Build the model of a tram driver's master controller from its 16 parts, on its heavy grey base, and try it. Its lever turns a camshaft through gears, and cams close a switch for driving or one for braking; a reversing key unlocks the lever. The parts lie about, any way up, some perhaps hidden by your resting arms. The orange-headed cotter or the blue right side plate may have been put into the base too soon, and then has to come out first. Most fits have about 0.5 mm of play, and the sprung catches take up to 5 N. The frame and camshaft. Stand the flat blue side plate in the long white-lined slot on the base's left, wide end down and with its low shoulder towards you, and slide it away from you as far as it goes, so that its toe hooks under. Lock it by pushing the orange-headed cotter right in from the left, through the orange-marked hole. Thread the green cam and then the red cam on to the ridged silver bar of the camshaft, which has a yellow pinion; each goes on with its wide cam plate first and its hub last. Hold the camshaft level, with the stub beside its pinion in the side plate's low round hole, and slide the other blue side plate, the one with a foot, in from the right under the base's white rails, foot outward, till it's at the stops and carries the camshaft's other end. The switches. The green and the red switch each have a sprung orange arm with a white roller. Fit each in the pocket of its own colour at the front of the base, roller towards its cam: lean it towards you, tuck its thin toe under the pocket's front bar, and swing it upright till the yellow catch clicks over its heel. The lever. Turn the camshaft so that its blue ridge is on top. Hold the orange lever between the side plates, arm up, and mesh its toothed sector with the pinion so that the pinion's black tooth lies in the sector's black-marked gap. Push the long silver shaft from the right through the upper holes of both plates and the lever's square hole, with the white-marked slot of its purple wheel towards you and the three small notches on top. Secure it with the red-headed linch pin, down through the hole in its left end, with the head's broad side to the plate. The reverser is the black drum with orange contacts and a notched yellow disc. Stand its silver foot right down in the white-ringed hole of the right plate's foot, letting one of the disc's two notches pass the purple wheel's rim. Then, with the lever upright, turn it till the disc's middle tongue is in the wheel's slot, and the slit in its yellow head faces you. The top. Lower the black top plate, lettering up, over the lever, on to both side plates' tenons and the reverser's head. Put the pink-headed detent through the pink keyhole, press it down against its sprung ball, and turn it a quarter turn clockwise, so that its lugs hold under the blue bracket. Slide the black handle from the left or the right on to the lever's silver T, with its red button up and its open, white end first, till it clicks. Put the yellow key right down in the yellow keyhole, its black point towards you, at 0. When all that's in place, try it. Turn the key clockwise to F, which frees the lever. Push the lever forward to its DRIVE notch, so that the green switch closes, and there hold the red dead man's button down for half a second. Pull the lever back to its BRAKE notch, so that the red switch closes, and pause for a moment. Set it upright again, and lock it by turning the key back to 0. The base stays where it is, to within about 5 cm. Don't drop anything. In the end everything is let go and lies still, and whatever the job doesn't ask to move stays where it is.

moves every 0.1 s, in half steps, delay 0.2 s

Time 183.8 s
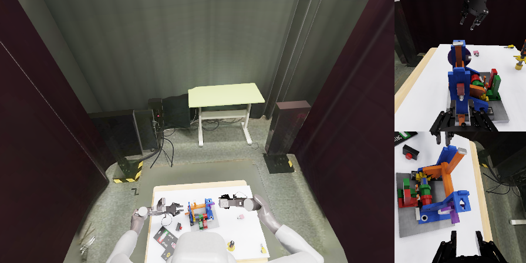C545 R525795377437569537505457590031e611738286 L462810371596524516517499401020e394753290

L560490422500516500508
L582488411500516500506
L595490406500516500507
L598490410500516500505
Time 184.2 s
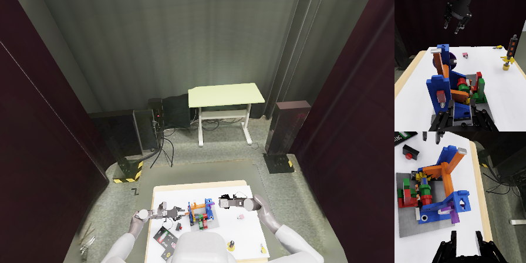C545 R525795377437569537505457590031e611738286 L468808361597524509510500400027e389751286

L601494413498516499506
L604494417498514499500
L607498420498514499505
L609498421498514499500
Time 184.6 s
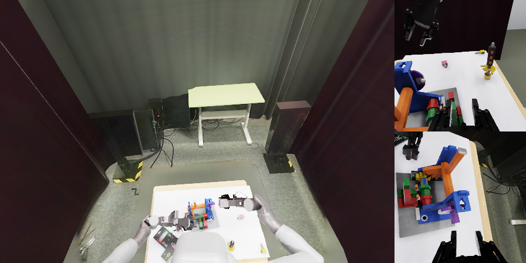C545 R525795377437569537505457590031e611738286 L487807344597525499499500400034e388752282

L609506425500514500500
L610510428501514498500
L608520438498512499500
L603528444498510499500
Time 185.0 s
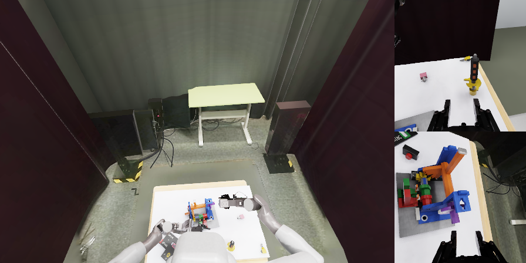C545 R525795377437569537505457590031e611738286 L509808330596526490490501401038e394757282

L577530464498508499500
L553532477
L525520493
L510506498
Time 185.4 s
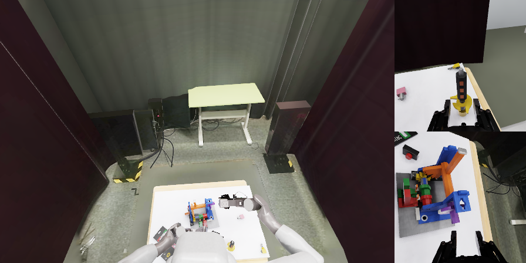C545 R525795377437569537505457590031e611738286 L527813320595525484483500401038e404763284

hold
hold
L521508496499502502500
L538512493
L533508495499504502500
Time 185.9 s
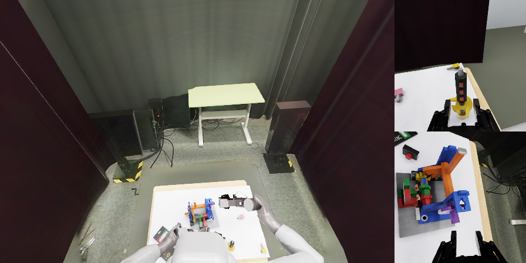C545 R525795377437569537505457590031e611738286 L529815320595525483483500402038e407764284

L525508498
L524508500
L526506496
L519506495
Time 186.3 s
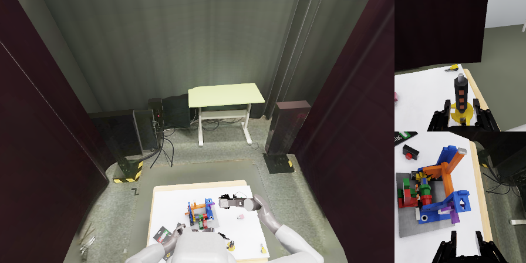C545 R525795377437569537505457590031e611738286 L535816319595526481481499402038e412765286

L514504497
L514504497
L514506497
L514506497
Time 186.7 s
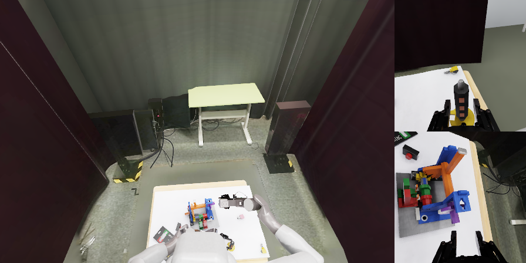C545 R525795377437569537505457590031e611738286 L539817318595526481481499402038e415766286

L512504497
L508502497500500500462
L503502499500500500462
L500502500500500500475
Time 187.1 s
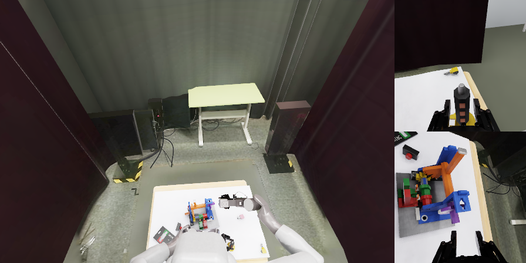C545 R525795377437569537505457590031e611738286 L542818318595526481481499402032e417767287

L500502500500500500478
L498502499500500500478
L498502499500500500478
hold
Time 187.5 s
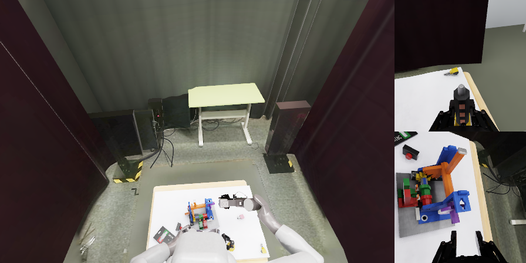C545 R525795377437569537505457590031e610738286 L542818318595526481481500402023e417767287

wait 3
R500478511495506502500 L500484500
R497456523491510505500 L500468500
R486416542489512510505 L502446501
R478394551485514515505 L502436505500498496490
R463378554483514519506 L487428516493488491490
R451376542480510522500 L471428522486480487490
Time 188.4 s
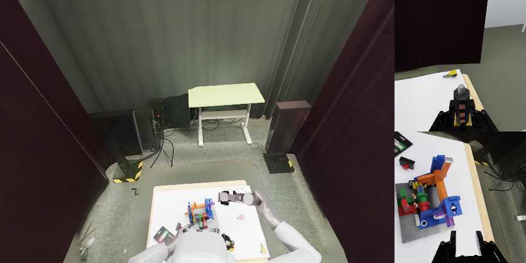C545 R523786381437569534513466593034e609738290 L542812317595527481481499402023e414766286

R436388527480506522500 L453430538479472482490
R430404520482504521500 L444428554475468478490
R437446514487500516500 L438434567473466477490
R449480513493498510500 L440440572474466480490
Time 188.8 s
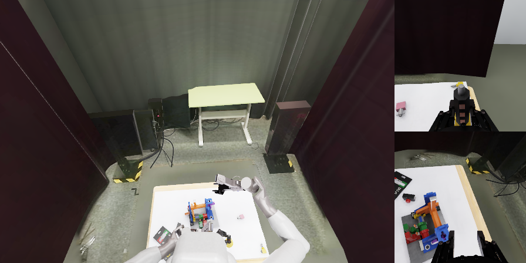C545 R513765387429565528524484596038e602739301 L535799323599515494495488401023e406765280

R473498506496500505500 L439444576474466480490
R490498502 L441448577475466478490
L440452578475466478490
L440452578474466480490
